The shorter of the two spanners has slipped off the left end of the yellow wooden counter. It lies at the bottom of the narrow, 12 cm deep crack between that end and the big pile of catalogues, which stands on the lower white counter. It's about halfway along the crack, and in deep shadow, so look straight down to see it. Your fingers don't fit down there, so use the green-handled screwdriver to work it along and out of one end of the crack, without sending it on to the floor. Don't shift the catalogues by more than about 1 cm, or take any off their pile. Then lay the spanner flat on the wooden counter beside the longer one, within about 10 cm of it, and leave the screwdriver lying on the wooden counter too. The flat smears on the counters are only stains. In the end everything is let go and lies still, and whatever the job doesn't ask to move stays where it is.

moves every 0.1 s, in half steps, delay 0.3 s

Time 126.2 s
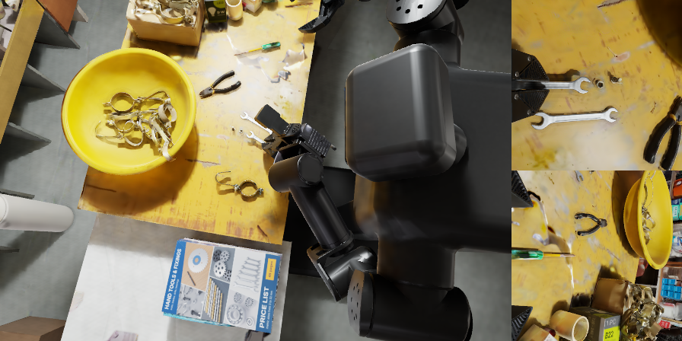C578 R529730416420557480476500597103e600623409 L511755326463590524554500584009e558702235

L500514500
L500510500e478500487
L499510503e474500486
L493506498
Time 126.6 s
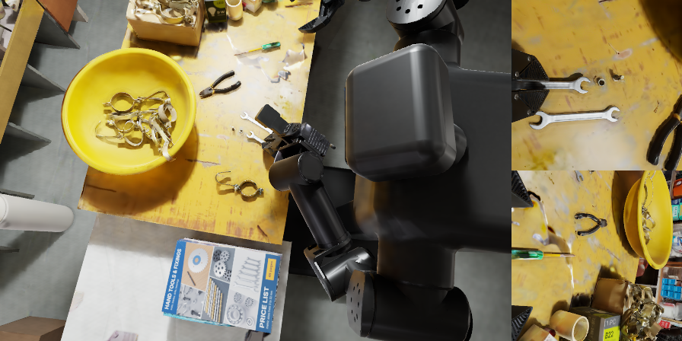C578 R529730416420557480476500597103e600623409 L511757327463590523554501584009e556702235

L496502500
hold
hold
L498500501502500499519
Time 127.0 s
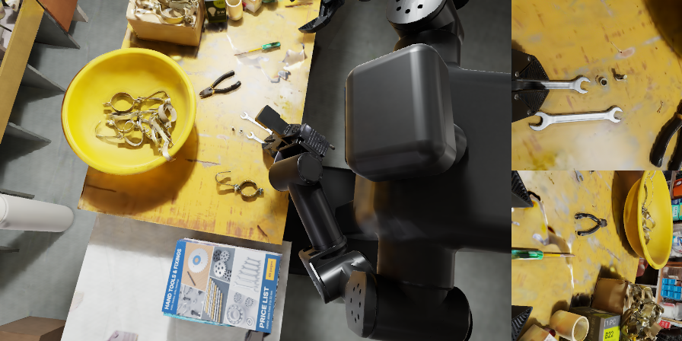C578 R529730416420557480476500597103e600623409 L511759327463590523554501584009e553702233

L498500501502500499519
L498500501500500500516
L499498503500500500507
hold
hold
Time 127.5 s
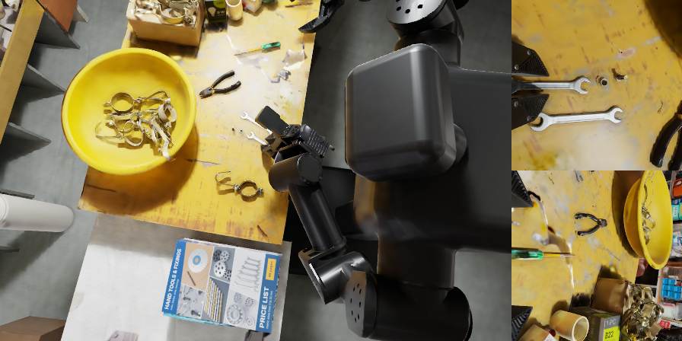C578 R529730416420557480476500597103e600623409 L511759327463590524554500584025e553702233

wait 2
L500490500
L499482498
L494460496503502501513
L489444493503504503513
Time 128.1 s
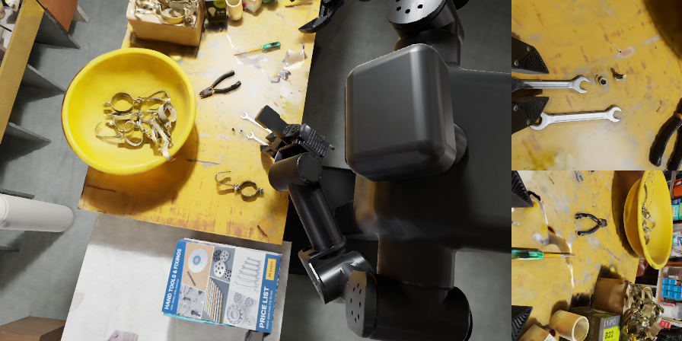C578 R529730416420557480476500597103e600623409 L511759327463590523555501584027e553702233

L476428488504508505538
L470420482505512507532e467498485
L460422479507512508540e455498478
L459436475505512509534
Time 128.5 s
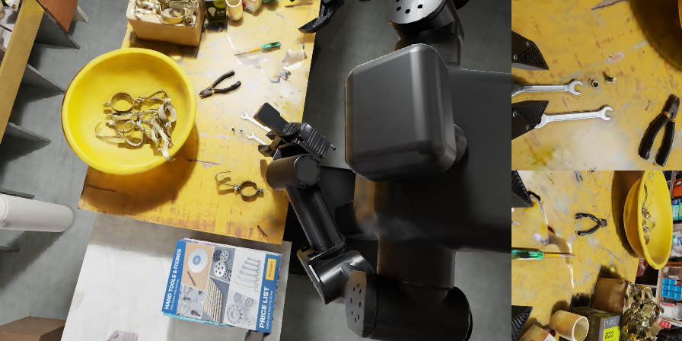C578 R529730416420557480476500597103e600623409 L510750326463589526557500582041e552702233

L469456480503506507533
L478472487502504506521e455494476
L492488495501504502511e462494478
L488496492
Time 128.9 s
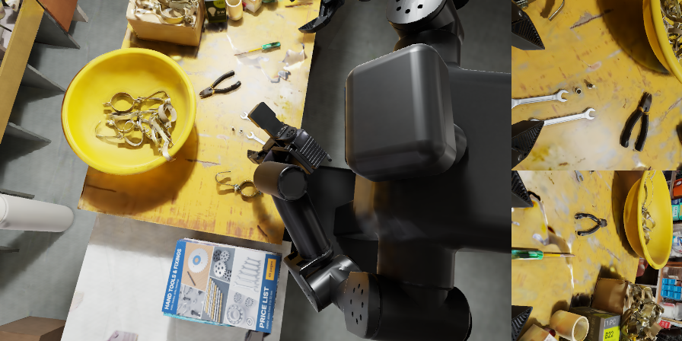C578 R529730416420557480476500597103e600623409 L503735322462586533564499577091e545701230

hold
L501502497
hold
hold
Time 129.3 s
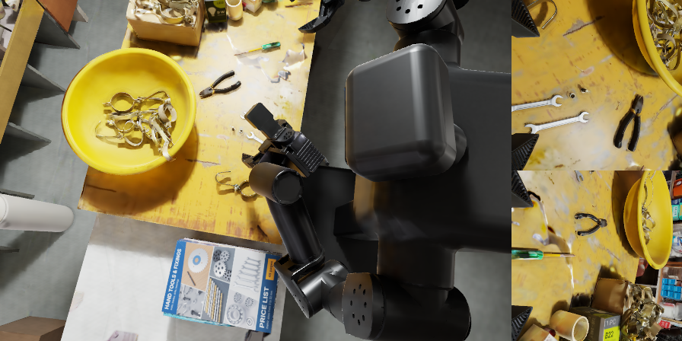C578 R529730416420557480476500597103e600623409 L502734321462586534565499576103e541701228

hold
hold
hold
hold
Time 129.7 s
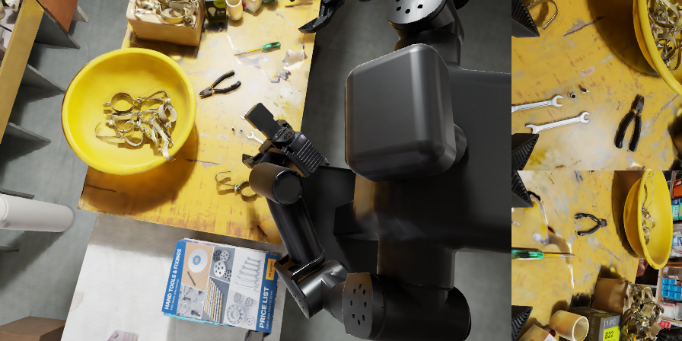C578 R529730416420557480476500597103e600623409 L502734321462586534565499576103e541701228

hold
hold
hold
hold
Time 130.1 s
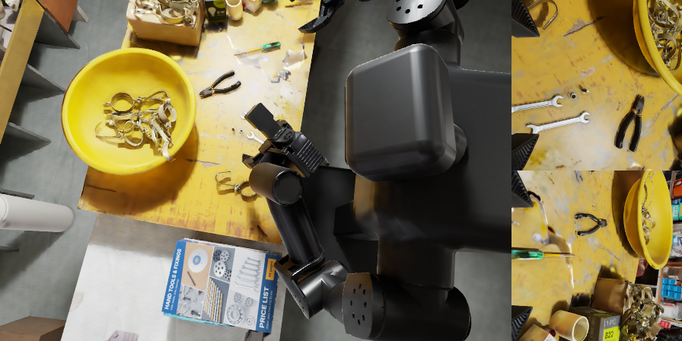C578 R529730416420557480476500597103e600623409 L502734321462586534565499576103e541701228

hold
hold
hold
hold
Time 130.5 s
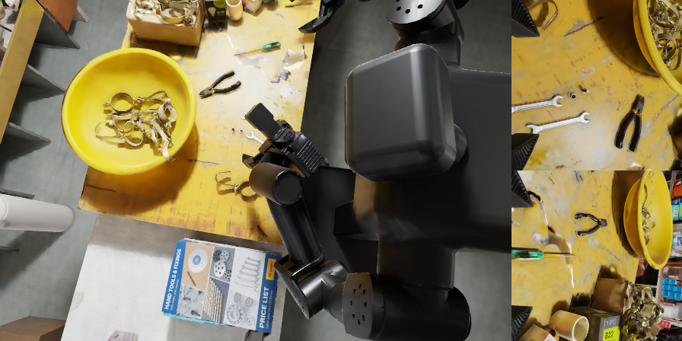C578 R529730416420557480476500597103e600623409 L502734321462586534565499576103e541701228

done
